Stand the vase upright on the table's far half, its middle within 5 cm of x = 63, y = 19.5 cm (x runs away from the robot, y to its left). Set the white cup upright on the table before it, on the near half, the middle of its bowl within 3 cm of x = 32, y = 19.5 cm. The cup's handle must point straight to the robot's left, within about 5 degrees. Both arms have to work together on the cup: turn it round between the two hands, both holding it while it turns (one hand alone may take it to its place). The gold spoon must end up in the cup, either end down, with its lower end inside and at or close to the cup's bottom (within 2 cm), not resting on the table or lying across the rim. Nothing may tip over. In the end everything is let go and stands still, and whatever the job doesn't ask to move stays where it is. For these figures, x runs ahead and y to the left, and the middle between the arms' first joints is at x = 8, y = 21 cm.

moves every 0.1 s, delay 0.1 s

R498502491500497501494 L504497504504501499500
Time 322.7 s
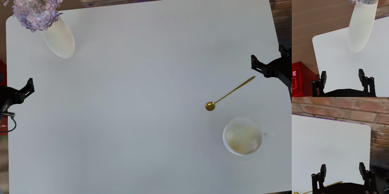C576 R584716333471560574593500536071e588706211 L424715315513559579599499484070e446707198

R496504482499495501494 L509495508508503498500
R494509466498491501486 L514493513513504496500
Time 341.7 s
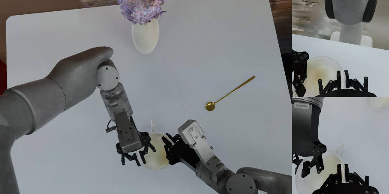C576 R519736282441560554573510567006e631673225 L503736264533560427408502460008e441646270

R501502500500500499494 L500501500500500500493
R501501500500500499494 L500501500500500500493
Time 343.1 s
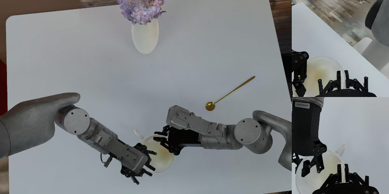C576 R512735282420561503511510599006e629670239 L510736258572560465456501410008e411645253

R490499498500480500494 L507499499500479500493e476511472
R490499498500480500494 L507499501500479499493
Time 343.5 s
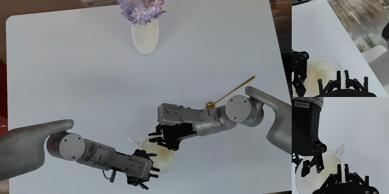C576 R508735281423561480483511598006e622674248 L514736258579560487483501401008e404648244

R491499496500479501494 L507499502500479500493
R491499495500479500494 L507499502500479500493e490514480
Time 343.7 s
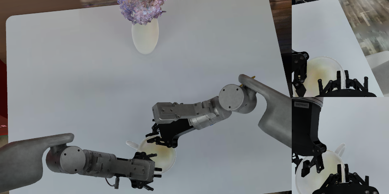C576 R507735280427560469468511594006e617675253 L516736258580560499498501400008e401649241

R491499494501479500494 L507499503500479500493e492517481
R492499494501479500494 L506499504500479499493
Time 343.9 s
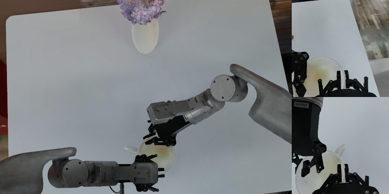C576 R505735279432560458455510589006e612675258 L517736258579561511513502401008e400652238

R493499493500479500494 L506499504500479499493
R493499492500479500494 L506499505500479500493
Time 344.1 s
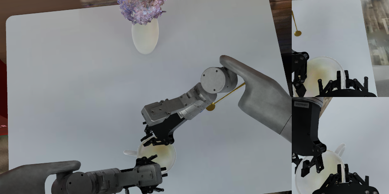C576 R504735278439560449443510581006e606676263 L519736259577560523527502404008e400656235

R495501493500483500494 L505502504500483500493
R496503495500487500494e480487520 L503504504500487500493
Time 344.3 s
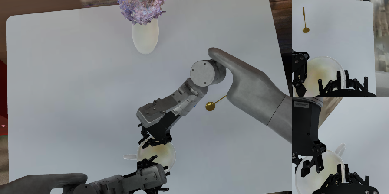C576 R503736277446560442433510573006e601675267 L520736260573560532539502408008e401659235

R498502497500493500494e490487514 L501502503500493500493
R499502499501497499494 L500502501
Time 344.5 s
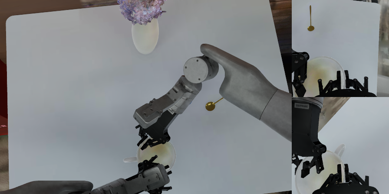C576 R502736276448560439430510570006e598674269 L520736260572560536544502410008e401661234

hold
hold
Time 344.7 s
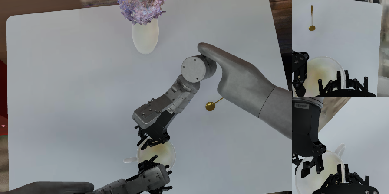C576 R502736276449560438429510569006e598672270 L520736260571559537544502410008e401662234

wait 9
R500501499501501500494 L498500500500501501493
R500500500 L498500500500502501493
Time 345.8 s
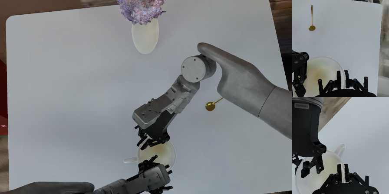C576 R502736276449560439429510570006e598672270 L520736260571560536544502410008e401662234

R500501500500502500494 L498500500499502500493
R501502500500503500494e505487506 L498501500500502500493
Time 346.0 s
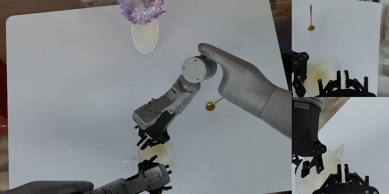C576 R502736276448561439429510570006e598672270 L520736260572560535543502410008e401661234

Re504487506
R502502500
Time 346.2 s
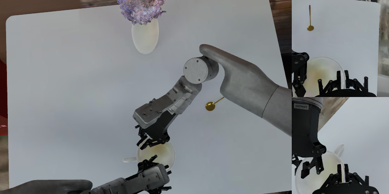C576 R502736276447560441431510572006e599670271 L520736260572560534542502409008e401661234

hold
hold
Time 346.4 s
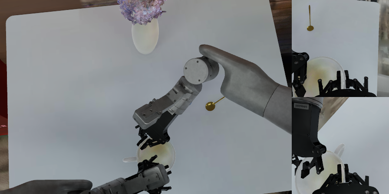C576 R502736276447560441431510572006e599669272 L520736260572560534542502409008e401661234

hold
hold
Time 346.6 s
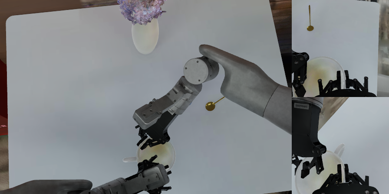C576 R502736276447560441431510572006e599669271 L520736260572560534542502409008e401661234

hold
R501501499500500500524 L499501500500500500523
R501501499500500500524 L499501500500500500523
R500500500500500500520 L500499500500500500519
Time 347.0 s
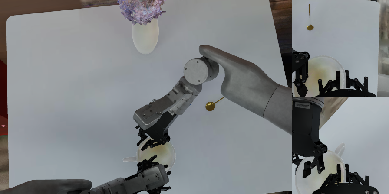C576 R503737276447561440431510572024e600669271 L519737260572560534542502409025e401661234

R498498501500500500506 L501498500500500500505
R498498501 L501498500
